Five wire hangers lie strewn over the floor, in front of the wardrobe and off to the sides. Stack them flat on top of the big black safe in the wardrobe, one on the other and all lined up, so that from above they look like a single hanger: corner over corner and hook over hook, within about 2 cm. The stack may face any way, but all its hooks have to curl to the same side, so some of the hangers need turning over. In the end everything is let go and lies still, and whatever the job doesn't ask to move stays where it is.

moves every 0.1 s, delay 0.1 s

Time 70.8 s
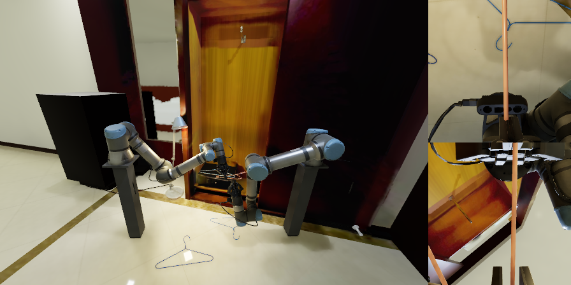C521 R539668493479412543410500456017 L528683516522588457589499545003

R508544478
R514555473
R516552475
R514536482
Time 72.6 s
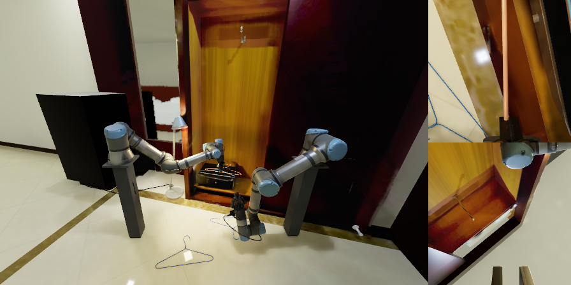C521 R545689483479412543410500456017 L518710589506599491540506592003

L472516563507482508497
L487505528503492503497
L498500507
L501498501
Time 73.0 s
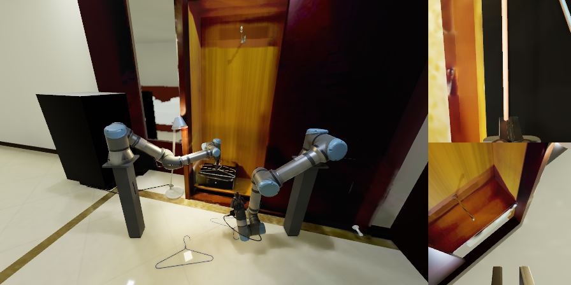C521 R545689483479412543410500456017 L511715605499600497525503597003

L501498501
L501498501
L501498501
hold
hold
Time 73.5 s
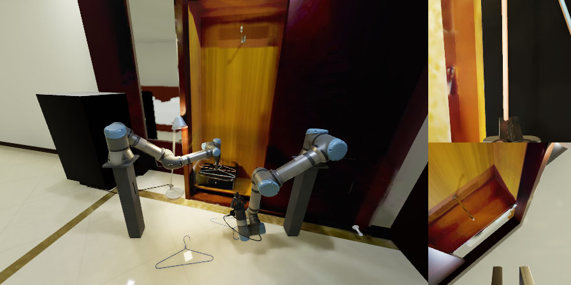C521 R545689483479412543410500456017 L511714605500600497525503597003

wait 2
L501514500
L501541500
L500552499
L498536498
L498514498
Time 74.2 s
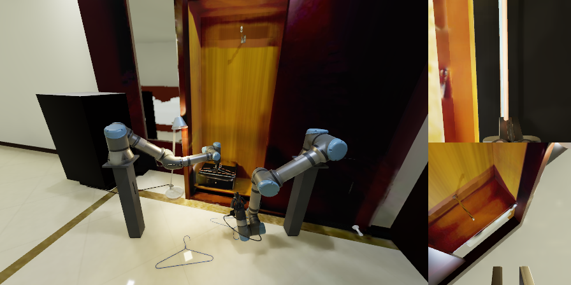C521 R545689483479412543410500456017 L512727605500600498525502597003

L498503499
L498503499
L499502499
L499502499
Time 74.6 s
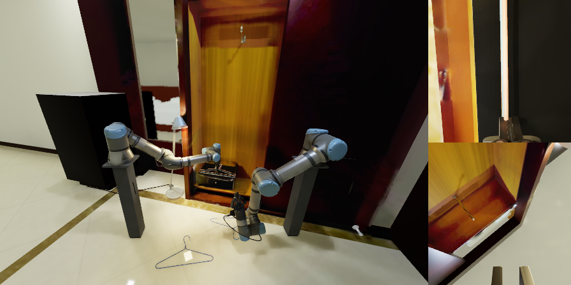C521 R545689483479412543410500456017 L511728605500600497525503597003

L499502499
L499501499
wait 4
L500500500500500500515
L500500500500500500515
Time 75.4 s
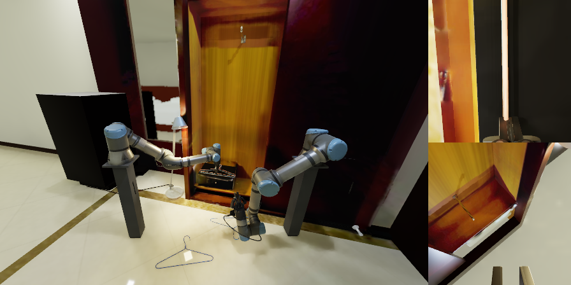C521 R545689483479412543410500456017 L511728605500600497525503597003

L500500500500500500514
hold
L500493500
L500485500
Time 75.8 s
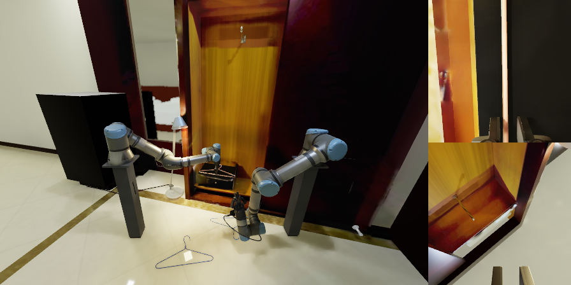C521 R545689483479412543410500456017 L511727605500600497525503597017

L500464498
L499449496
L498438491
L497439488
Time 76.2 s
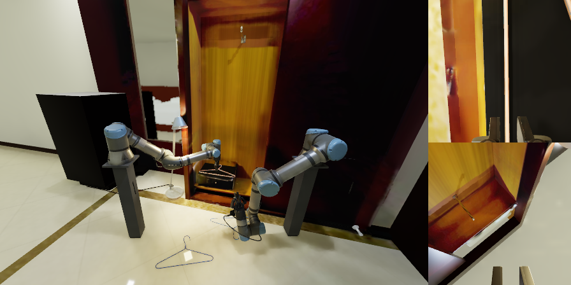C521 R545689483479412543410500456017 L511711604500600497525503597017

L497439484
L496440481
L498460487
L500481495
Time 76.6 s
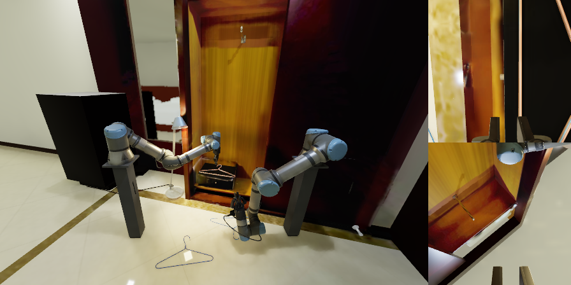C521 R545689483479412543410500456017 L509691597499600497525503597017

L501498501
L501498501
L502498501
L501498501
L501499501
hold
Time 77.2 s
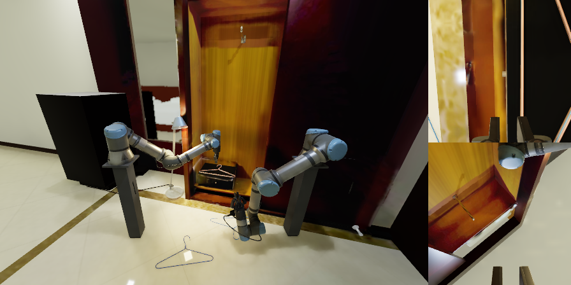C521 R545689483479412543410500456017 L509691597500600497525503597017

hold
L500501497500502501500
L499505485502506505500
L498512468504512512500
L496517451506518518500
L492521439507524524500
L488518430509530528500
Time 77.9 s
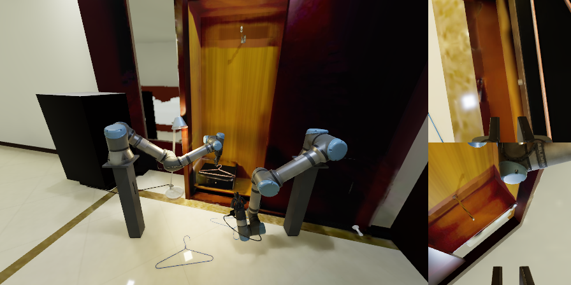C521 R545689483479412543410500456017 L508695583480598506543503590017

L487512425512536532500
L486504424513541534500
L490493424515546536500
L495483425516549538500
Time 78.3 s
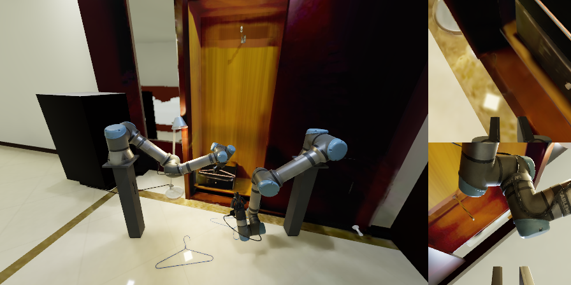C521 R545689483479412543410500456017 L504696555453580538578517561017

L505474424518552538500
L514469423519553538500
L523467418519553538500
L530466413520552537500
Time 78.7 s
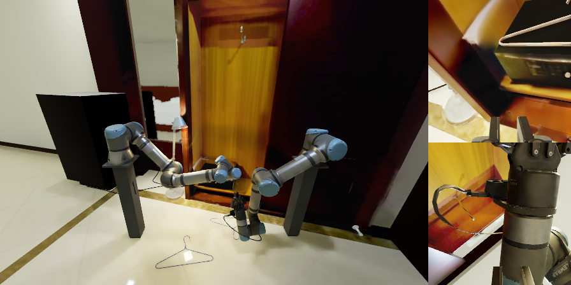C521 R545689483479412543410500456017 L509685527464543583586551511017

L534469407520550535500
L533474405519547532500
L530480405518542529500
L524486412516536524500
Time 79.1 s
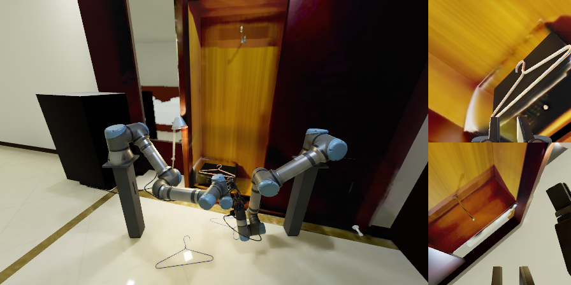C521 R545689483479412543410500456017 L521674493509514599554582483017

L518492423514529520500
L512496440511522515500
L506499462507514509500
L502501483503506504500
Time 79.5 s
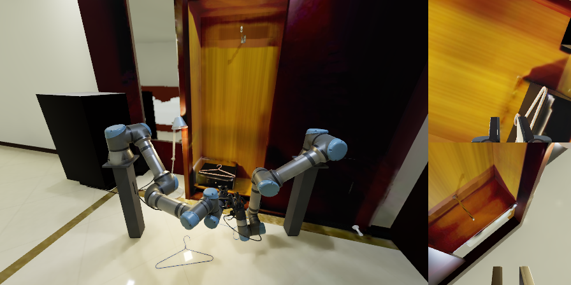C521 R545689483479412543410500456017 L527671469537504593531594483017

L499502496
hold
hold
hold
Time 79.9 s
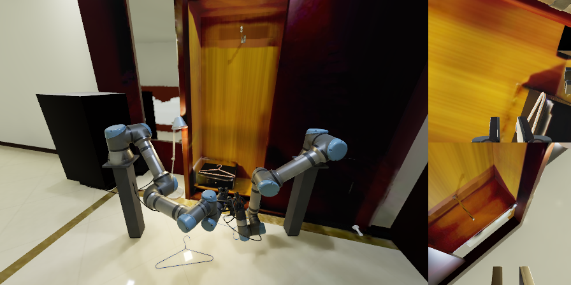C521 R545689483479412543410500456017 L527672468538504592530594483017

L501501499501501501500
L504502498503504503500
L510504495506508507500
L514507492508511511500
L518511488511515516500
L521516484514518519500
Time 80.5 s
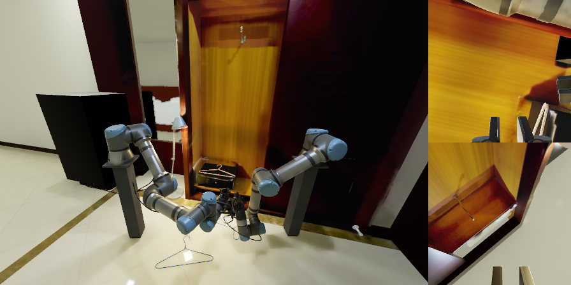C521 R545689483479412543410500456017 L531673466549501587516598489017

L523523479516521523500
L523531473517523525500
L521539467518526529500
L516550463519528531500
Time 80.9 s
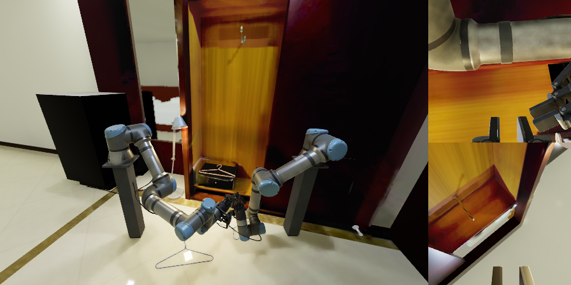C521 R545689483479412543410500456017 L540683456572504570485598510017

L510561460519529533500
L500571458519530535500
L488580458519531537500
L475586459518531538500
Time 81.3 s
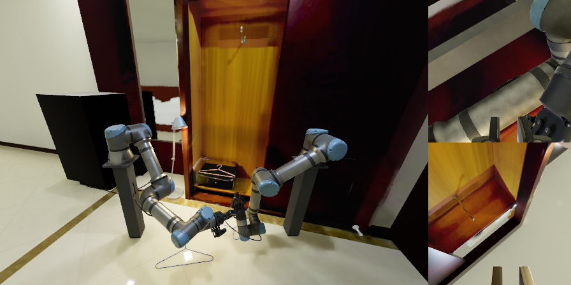C521 R545689483479412543410500456017 L541707441587526542455578544017

L462590462517531538500
L449590466515530539500
L437587471513530539500
L426582477511528539500
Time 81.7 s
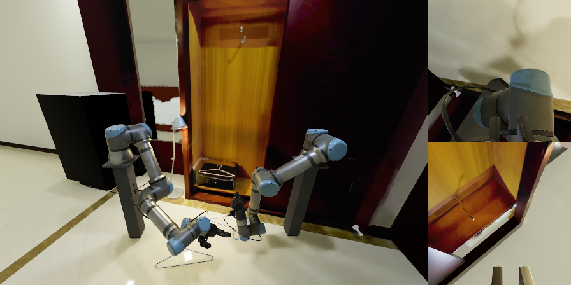C521 R545689483479412543410500456017 L525739428576562517449541576017

L418574483509527537500
L414564489507524535500
L412554493505522534500
L414543496503519532500
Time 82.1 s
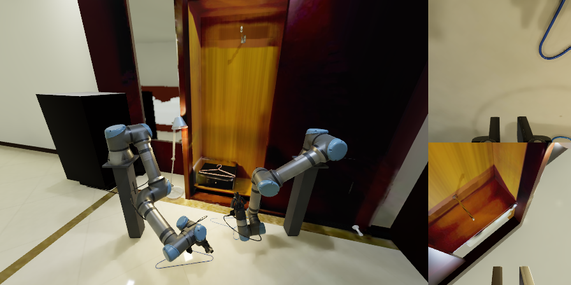C521 R545689483479412543410500456017 L495764422544590505464513593017

L418533498502516529500
L426524500501514526500
L436517501501511522500
L448511502500509518500
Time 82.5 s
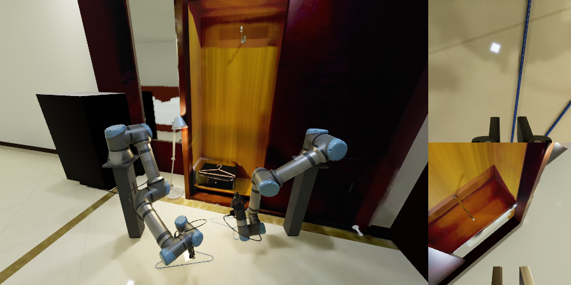C521 R545689483479412543410500456017 L467773421512599500480502598017

L461507502500506513500
L476504502500503508500
L489502502500501503500
L496501501
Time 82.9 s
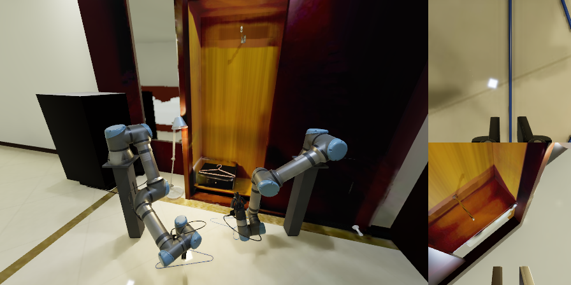C521 R545689483479412543410500456017 L457775422500600500485500599017

L498501501
hold
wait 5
L501506500
L503521499
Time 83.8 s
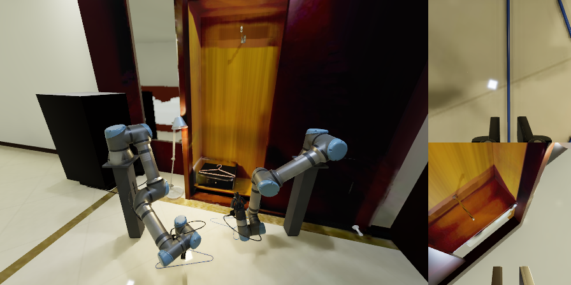C521 R545689483479412543410500456017 L457775422500600500485500599017

L504537500
L504545501
L502542503
L500529503
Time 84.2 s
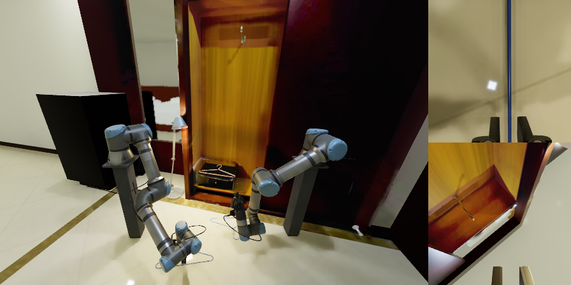C521 R545689483479412543410500456017 L457791423500600500485500599017

L501513501
L502502500
L502499499
L502499499
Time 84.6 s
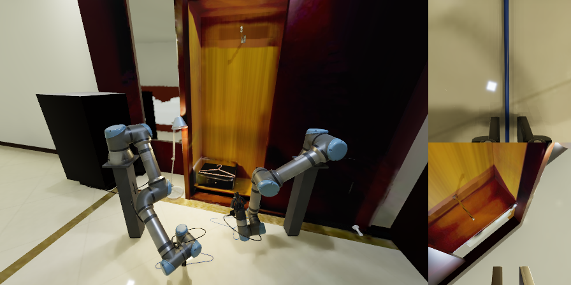C521 R545689483479412543410500456017 L457794423500600500485500599017

hold
hold
L501499499
hold
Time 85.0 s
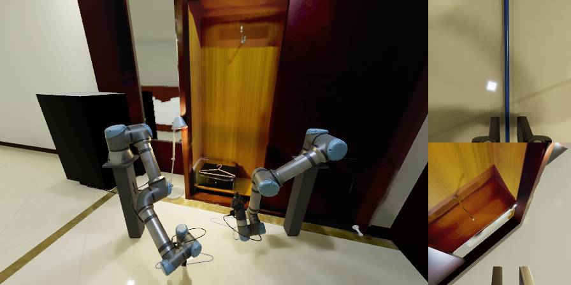C521 R545689483479412543410500456017 L457794423500600500485500599017

L501500499500500500494
L500502501500500501494
L500503500500500500494
L501502500
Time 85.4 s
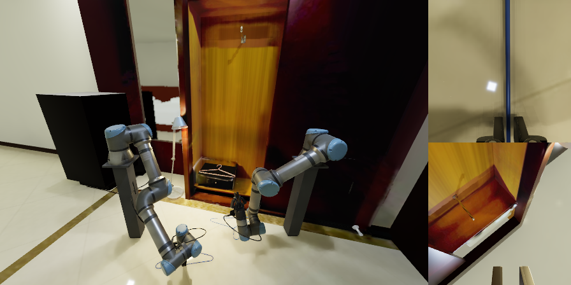C521 R545689483479412543410500456017 L457794423500600500485500599011

L500502500
L499503501
L499503501
L499502501
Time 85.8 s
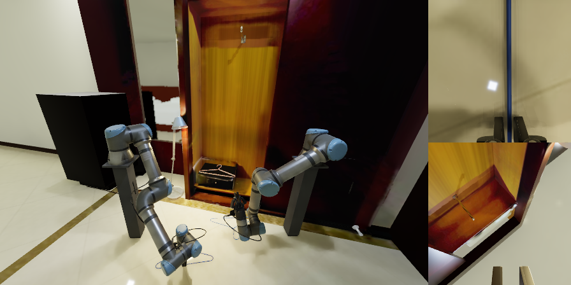C521 R545689483479412543410500456017 L457795423500600500485500599011

hold
hold
L501500499500500500489
L501500499500500500489
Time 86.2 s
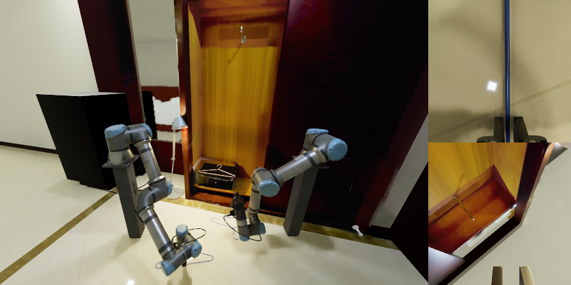C521 R545689483479412543410500456017 L457795423500600500485500599010

L501500499500500500490
hold
hold
hold
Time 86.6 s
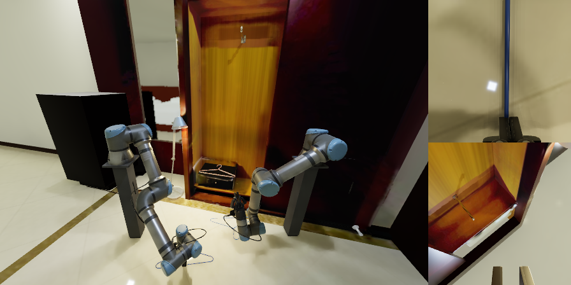C521 R545689483479412543410500456017 L457795423500600500485500599003

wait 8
L500484500
L500468500
L498449502
L497442503
L498460502
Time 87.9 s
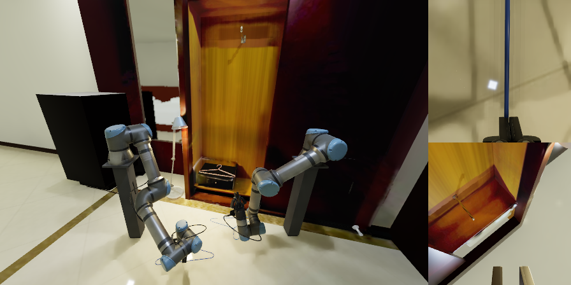C521 R545689483479412543410500456017 L458779423500600500485500599003

L498485502
L498502502
hold
hold
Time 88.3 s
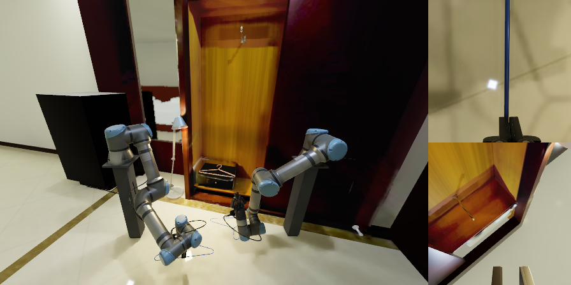C521 R545689483479412543410500456017 L457775423500600500485500599003

L502497503502500500497
L509489510507500498497
L520475519514500495497
L530459526519500492497
L539442530524501490497
L545427533527502488497
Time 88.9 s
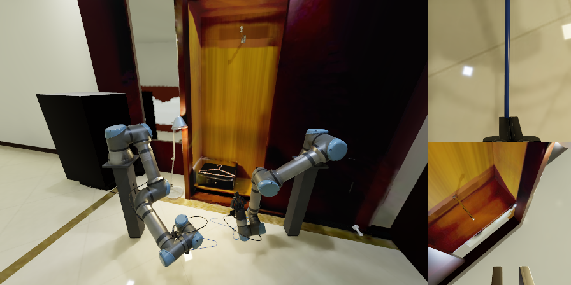C521 R545689483479412543410500456017 L467762432508597522485480597003

L549414532529504487497
L549406529529505487497
L549401522528507487497
L545404515526507487497
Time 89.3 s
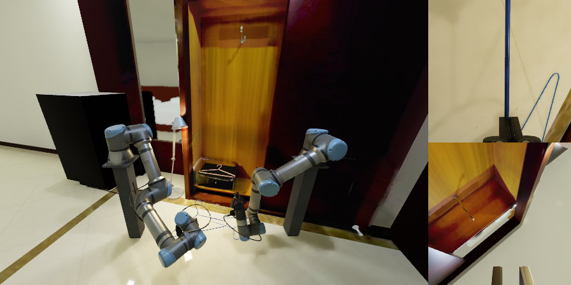C521 R545689483479412543410500456017 L484729443525580554484448584003

L539413509522507489497
L530431503517506491497
L519455500510504495497
L508480499504502498497
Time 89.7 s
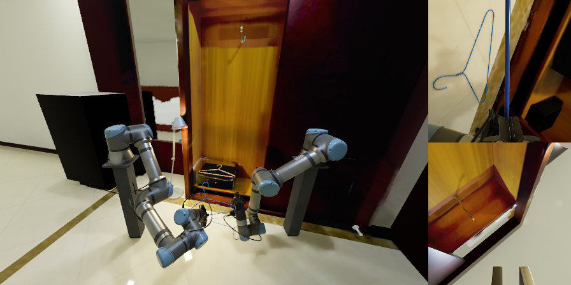C521 R545689483479412543410500456017 L496703446539562569483431571003

L503494499
hold
hold
hold
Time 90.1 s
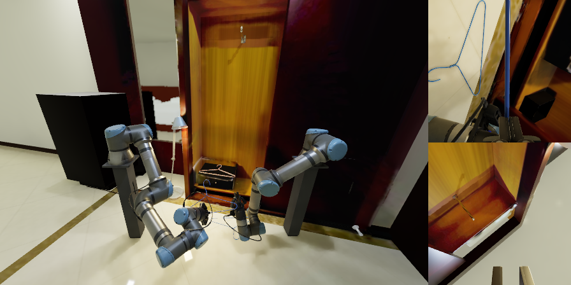C521 R545689483479412543410500456017 L497702446539561569484431571003

hold
R499499499501499501500
R498497497503497502500
R496493493506493504500
R495491489510489505500
R493489484513486505500
R491490480516483505500
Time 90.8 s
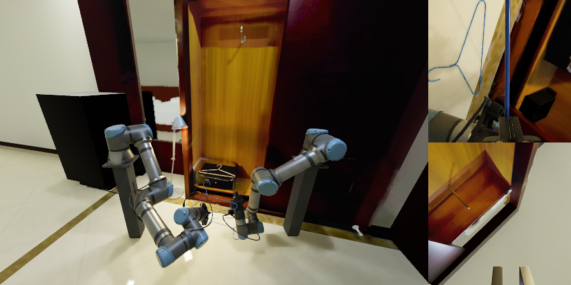C521 R543686479480407530416500445017 L497702446539561569484431571003

R489491477518480504500
R486494475520477503500
R484499473521475499500
R481506472522474496500
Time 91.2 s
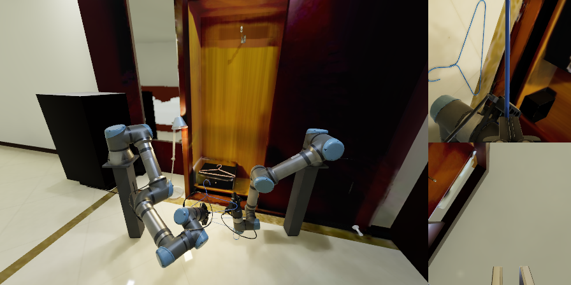C521 R538683470480402501434513426017 L497702446539561569484431571003

R480512473522474493500
R478517475521475490500
R478523478520476487500
R477528481519477484500
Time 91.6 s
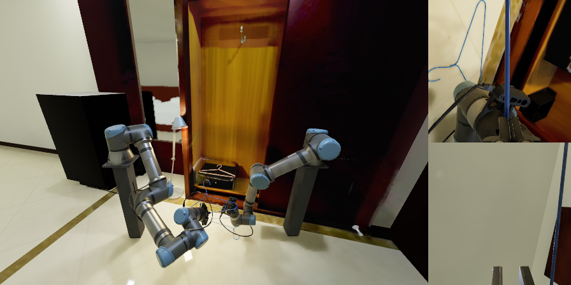C521 R530688460474409467464541416017 L497702446539561569484431571003

R477532485518479482500
R479534489516482481500
R481534493513485481500
R484531497511488483500
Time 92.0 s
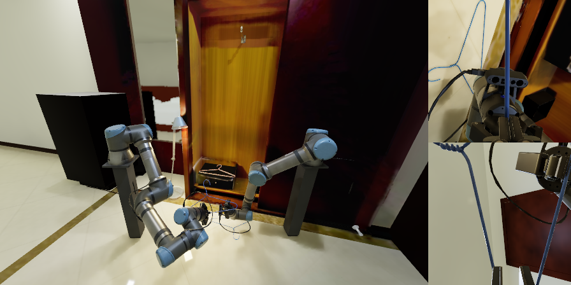C521 R522700455466426442496563422017 L497702446539561569484431571003

R488527499509490485500
R492522500507493488500
R496514500504496492500
R498507500501499497500
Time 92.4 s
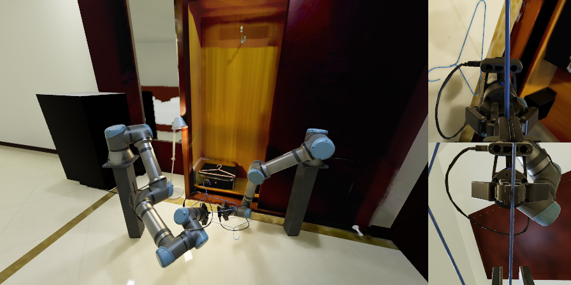C521 R518708455462438432515569429017 L497702446539561569484431571003

hold
hold
R502501500
R502501500
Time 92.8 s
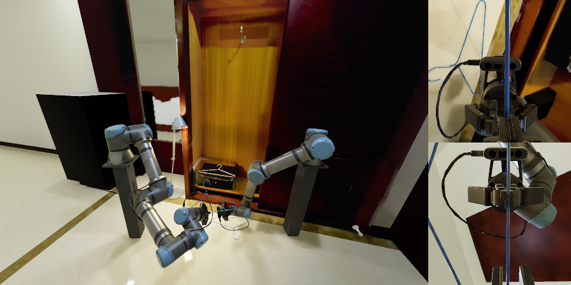C521 R517708455461438432515569429017 L497702446539561569484431571003

hold
hold
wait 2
R494492492
R482475474
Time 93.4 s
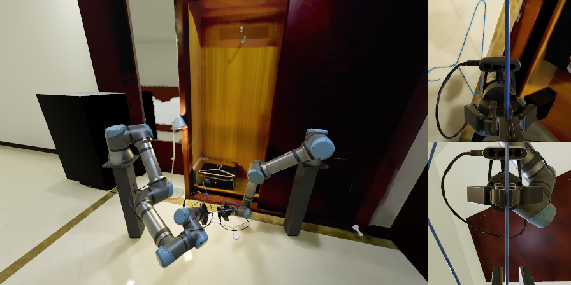C521 R518708455461438432515569429017 L497702446539561569484431571003

R473457456500499499500
R477458458
R488476476
R497492493
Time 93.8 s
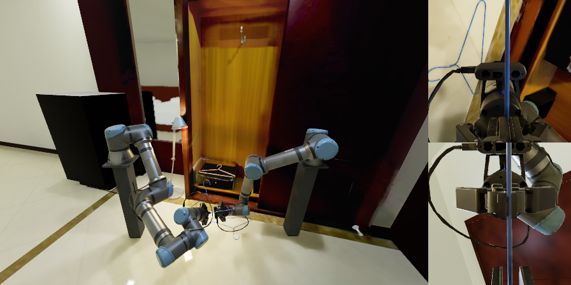C521 R510696441461438432516568429017 L497702446539561569484431571003

R499498500
hold
R498498500
R499498500
